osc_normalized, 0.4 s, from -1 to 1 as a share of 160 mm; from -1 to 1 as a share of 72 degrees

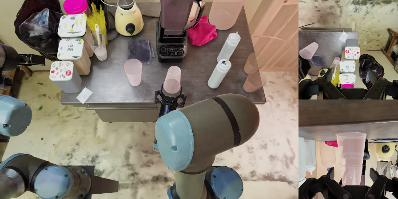R 448 -143 99, 98 -18 -2, 18 98 1, 88. L 372 368 424, 47 0 -88, -1 100 -1, 88. Camera -21 -42 1016, 40 1 -92, 0 -100 -1

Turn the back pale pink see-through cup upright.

[0.144, -0.025, -0.004, 0.000, 0.000, 0.000, -1.00, 0.000, 0.000, 0.000, 0.000, 0.000, 0.000, -1.00]
